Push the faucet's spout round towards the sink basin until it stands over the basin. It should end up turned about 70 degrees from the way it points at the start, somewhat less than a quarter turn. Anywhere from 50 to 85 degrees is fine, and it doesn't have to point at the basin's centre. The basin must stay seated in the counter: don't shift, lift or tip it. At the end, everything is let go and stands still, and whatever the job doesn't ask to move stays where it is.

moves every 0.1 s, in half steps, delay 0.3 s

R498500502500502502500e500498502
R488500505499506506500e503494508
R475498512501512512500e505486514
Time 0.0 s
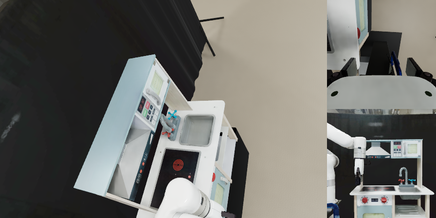C547 R443702283500600495403501525089e414607187

R464498519500520518500e508480523
R455496526498526522500e511474533
R447492533498530526500e514468541
R440488541495534530500e516468546
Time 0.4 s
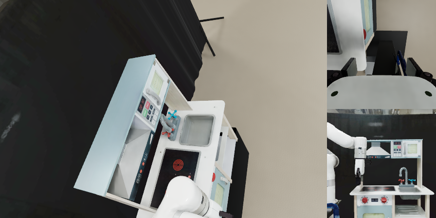C547 R439702285492600496406494532089e414605190

R437486549493538534500e517466554
R435484556493540535500e519466560
R434480562491544535500e519470562
R436478569487546537500e520472566
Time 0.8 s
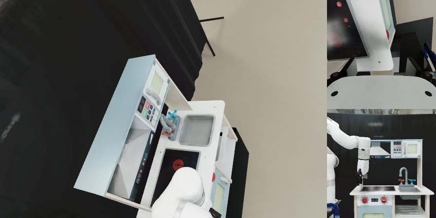C547 R427700292470595498420476555089e417599198

R441478575484548539500e522474572
R447478582484548541500e521478574
R450478584482548541500e521482574
R458480585479546538500e520486572
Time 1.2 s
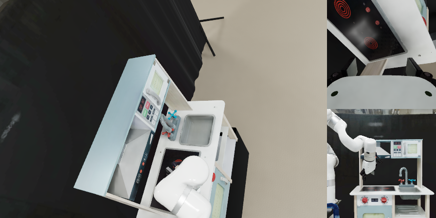C547 R412696306445583506454463581089e421593211

R466482583479544536500e518492572
R473486582481542536500e516496568
R479490578481538534500e516498564
R487494573481536530500e515502560
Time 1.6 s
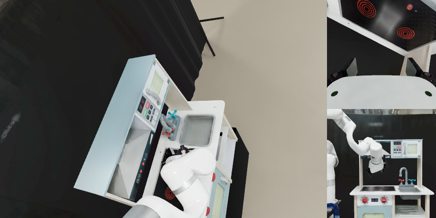C547 R403691322428567518493467594089e425589225

R492496566484532527500e511504551
R495500554484526523500e510504543
R498502544486520519500e509504537
R499502532493516513500e506504527
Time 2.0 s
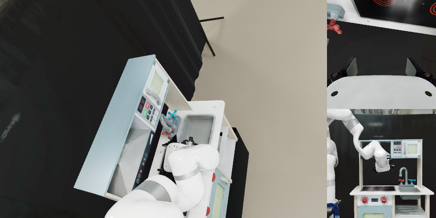C547 R399689339420551533529484594089e428589238

R500502518495508508500e503502514
R497502506e501502506
hold
hold
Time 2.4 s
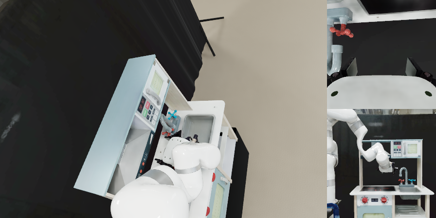C547 R398689349420542542546499589089e430590246

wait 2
R493504505
R487508511
R481510510
R481508512
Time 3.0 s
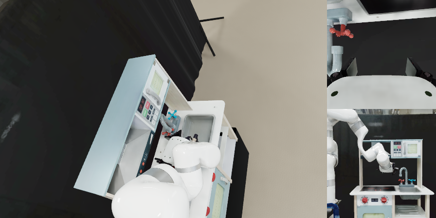C547 R398689349420542542547500588089e430590247

R483508513
R483508513
R483510515
R483510515
